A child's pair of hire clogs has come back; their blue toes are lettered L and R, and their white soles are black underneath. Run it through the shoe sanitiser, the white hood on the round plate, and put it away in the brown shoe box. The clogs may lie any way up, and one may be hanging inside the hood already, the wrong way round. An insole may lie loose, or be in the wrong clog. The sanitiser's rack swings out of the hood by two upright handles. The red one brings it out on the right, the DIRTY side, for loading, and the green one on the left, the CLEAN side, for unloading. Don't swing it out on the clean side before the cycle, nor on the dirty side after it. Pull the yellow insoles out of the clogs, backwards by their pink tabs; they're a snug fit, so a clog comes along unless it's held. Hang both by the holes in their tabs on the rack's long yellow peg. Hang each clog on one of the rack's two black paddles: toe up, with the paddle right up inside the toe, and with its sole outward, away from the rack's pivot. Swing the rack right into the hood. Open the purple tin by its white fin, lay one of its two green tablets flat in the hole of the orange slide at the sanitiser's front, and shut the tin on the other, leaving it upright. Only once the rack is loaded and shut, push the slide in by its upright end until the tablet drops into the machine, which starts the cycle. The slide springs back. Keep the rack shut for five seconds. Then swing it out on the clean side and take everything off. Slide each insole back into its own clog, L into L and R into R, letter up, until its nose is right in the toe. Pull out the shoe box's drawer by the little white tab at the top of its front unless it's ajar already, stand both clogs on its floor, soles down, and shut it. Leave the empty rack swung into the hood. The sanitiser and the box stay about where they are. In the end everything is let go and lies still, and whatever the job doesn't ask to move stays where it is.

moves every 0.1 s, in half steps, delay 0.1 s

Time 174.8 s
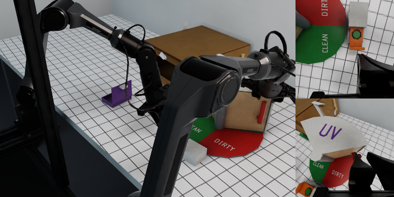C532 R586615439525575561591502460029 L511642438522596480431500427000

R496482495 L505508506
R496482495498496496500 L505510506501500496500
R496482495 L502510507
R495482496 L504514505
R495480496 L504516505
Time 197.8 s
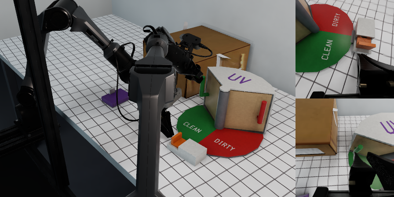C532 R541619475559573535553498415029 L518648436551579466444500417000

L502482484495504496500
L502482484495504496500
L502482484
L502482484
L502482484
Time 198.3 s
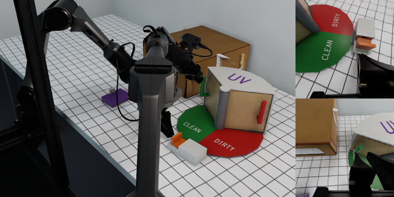C532 R541619475559573535553498415029 L518648436551579466443501418000

L501482486
L501482486
L502482484
L502482484
L502482484
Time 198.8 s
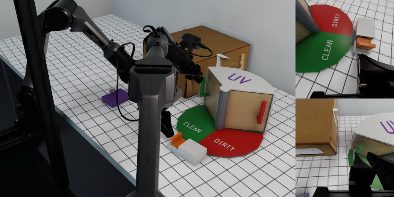C532 R541619475559573535553498415029 L518648436551579466443501418000

L502482484
L502482484
L501482486
L502484487
L504486491
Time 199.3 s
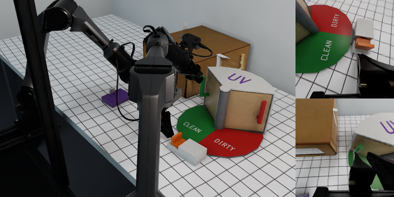C532 R541619475559573535553498415029 L518648435551579465443499418000

L503488492
L503488492
L503488492
L502488494
L502488494
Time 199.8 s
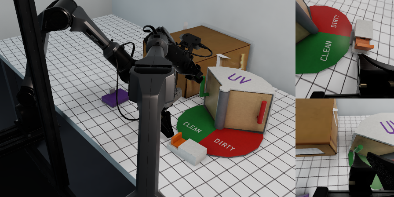C532 R541619475559573535553498415029 L518648435551578464443499418000

L502488494
L502488494
L502488494
L504490495
L502494497
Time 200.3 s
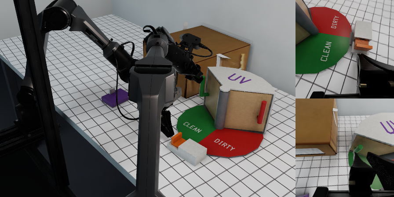C532 R541619475559573535553498415029 L518647434551578464443499418000

L501496498
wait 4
L502498497
L503498492500500497500
L507496488501500496500
L509496484502500494500
L514498485502500494500
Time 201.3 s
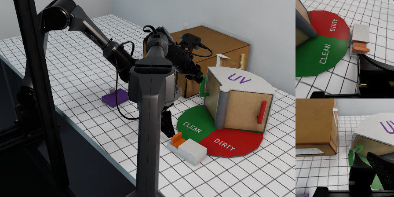C532 R541619475559573535553498415029 L519646432552577462442499419000

L518498489
L516500495
L517502491
L519502492
L520502490
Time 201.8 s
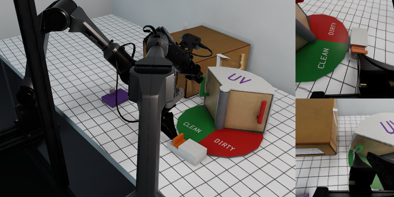C532 R541619475559573535553498415029 L520645429553576462441501419000

L515500494
L515502494
L515502494
L514502495
L510504497
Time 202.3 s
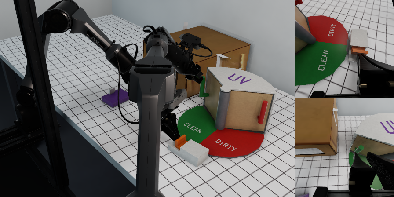C532 R541619475559573535553498415029 L522645428553576462441501419000

L508504499
L508504499
L508504499
L508504499
L508504499
L506504499
L504502501
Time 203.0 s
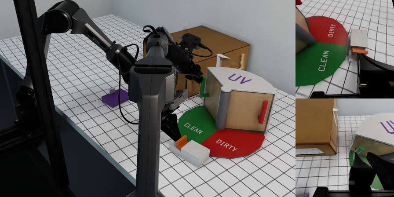C532 R541619475559573535553498415029 L523645427553576462441501419000

L504504501
L504504501
L504504501
L504502501
L504502501
L503502500
L503504500
hold
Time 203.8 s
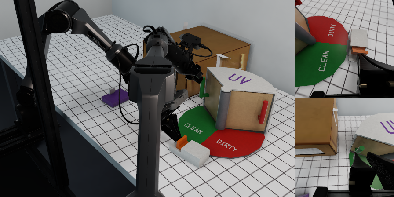C532 R541619475559573535553498415029 L523645427553576462441501419000

hold
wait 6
L492500507
L485500513500498500500
L473502525502496501500
L461502538502494501500
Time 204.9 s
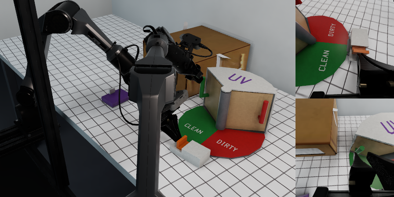C532 R541619475559573535553498415029 L523646428554576463442502419000

L457502540
L461502538500494500500
L469500531
L476490525
L481480518
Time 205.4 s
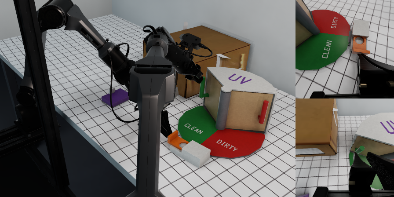C532 R541619475559573535553498415029 L516646433555576466444503417000

L486470515
L488466509
L488474506
L491486506
L492494507
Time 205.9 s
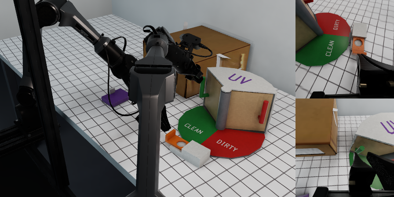C532 R541619475559573535553498415029 L515642435555576466445503416000

L495496506
L495496506
L492496507
L492496507
L492496507
L492496507
L492496507
L492496507
L492496507
L492496507
L478500509502496504500
L464504511501492508500
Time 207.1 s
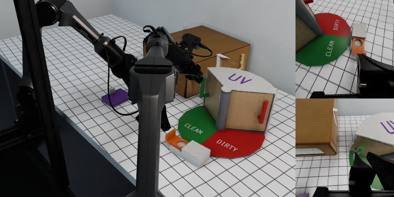C532 R541619475559573535553498415029 L515641435555576466445503416000

L445508526505482514514
L434512540508474516506
L440506560510466513505
L449500574510462510500
L460492585508460503510
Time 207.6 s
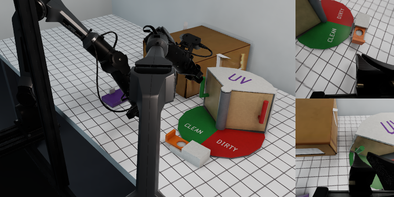C532 R541619475559573535553498415029 L505641441553581477458501409007

L470488593507460500508
L479490577507468498500
L483488578505468496509
L484486583506466495509
L485486582505466496505
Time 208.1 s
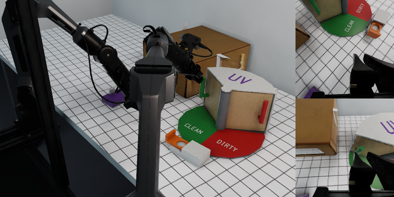C532 R541619475559573535553498415029 L501638455557582493480505402022

L486482585506466495509
L486480588506466495509
L487482586505468494500
L489480587508468493509
L489478590508468493508
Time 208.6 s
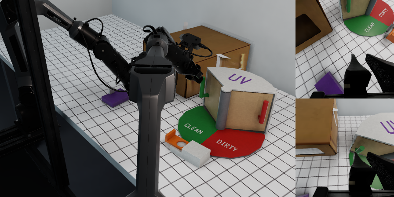C532 R541619475559573535553498415029 L499634472559580509504509400034

L491476588509466492500
L494470591509468492508
L497468590512468491508
L495468592512470494500
L497470590512470494500
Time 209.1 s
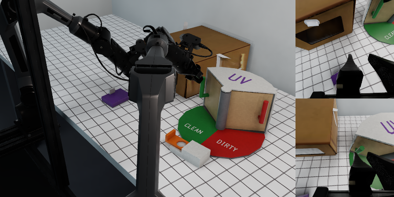C532 R541619475559573535553498415029 L498629489558576528527514405047

L498472592514472495500
L501478588515472497500
L509476587518474496500
L517476581520476497500
L517476573520480497500
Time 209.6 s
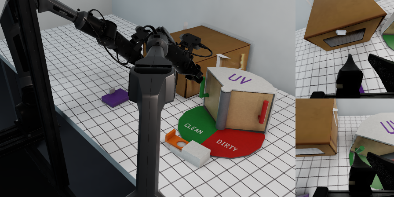C532 R541619475559573535553498415029 L501622507555570546545522413047

L510486553514484498500
L510494543511488498500
L514498538510492500500
L513500535510492500500
L511500531508494499500
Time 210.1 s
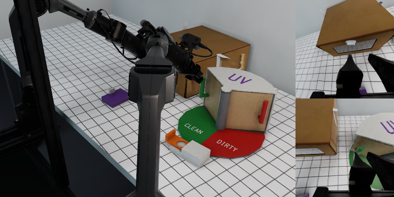C532 R541619475559573535553498415029 L506619515553563556552528419047

L507500528507494500500
L503502522504496501500
L500506520
L500510520
L500514520
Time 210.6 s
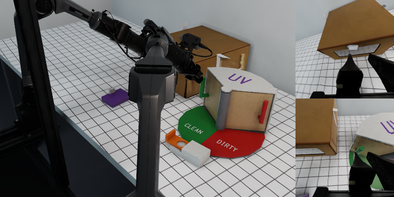C532 R541619475559573535553498415029 L509619518553561559554530421047

L500514520
L499510514
L499506512
L496504509
L496502509
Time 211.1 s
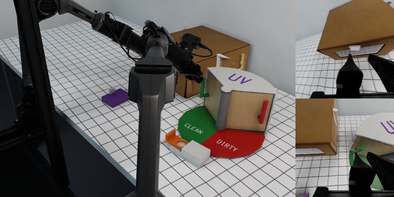C532 R541619475559573535553498415029 L509621520552561560554531422047

L495504506
L495504506
L495504506
L495504506
L495504506
L495504506
L495504506
L495504506
L496504505
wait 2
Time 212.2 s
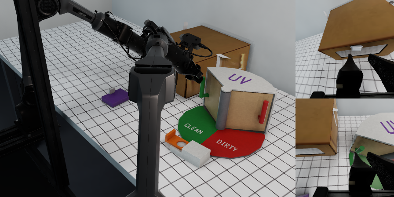C532 R541619475559573535553498415029 L509620521551561560555531422047

hold
R506504499 L502504501
R514506501 L503504502
R523514503 L507506508
R529522505 L512506511
R528528509 L513506515
R526530512 L515504517
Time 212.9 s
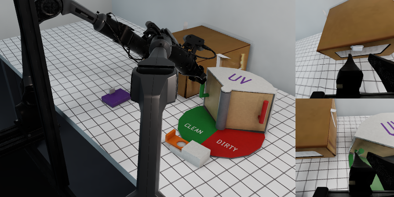C532 R545620476559573535552499415029 L510622523551562560554532422047

R519524512 L515506514
R514518511 L513506512
R507510508 L513506512
R504504505 L513506512
R500502503502498501495 L510504510
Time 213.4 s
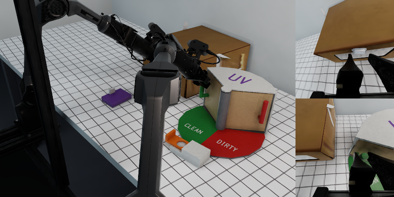C532 R548625477559573535552498415029 L512625526551562560554532422047

R500502503502498501495 L508502509
R502502501502498501492 L506500505
R501502498500500500492 L503498502
R501502498500500500492 L502496501
R501500496500500500492 L502496501
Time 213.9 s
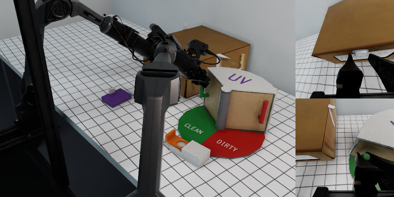C532 R548625478559573536553499415017 L513626527551562560554532422047

R501500496500500500493 L502496501
R502500497499500502494 L502496501
R501500496499500502495 L502496501
R501500496499500502506 L502496501
R489500492499494502500 L502496501
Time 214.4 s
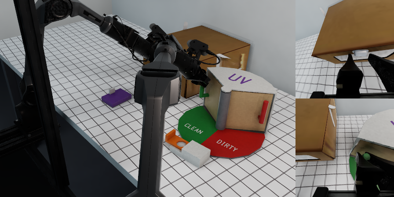C532 R548625478559572536553499416015 L513626527551562560554531422047

R480500487499486502500 L503496500
R458500473497472500500 L503496500
R442500461497460500500 L502496501
R437500444497454500500 L503496500
R438500436497454500500 L503496500
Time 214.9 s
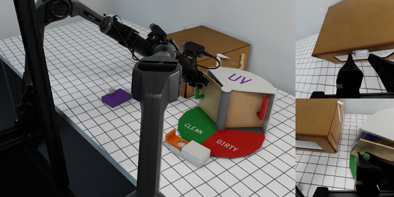C532 R542625475551572547568500426015 L513626527551562560554531422047

R447498427496454499500 L503496500
R453498424494454501500 L503496500
R464498425497456500500 L503496500
R473496427497458500500
R483494437499466502500
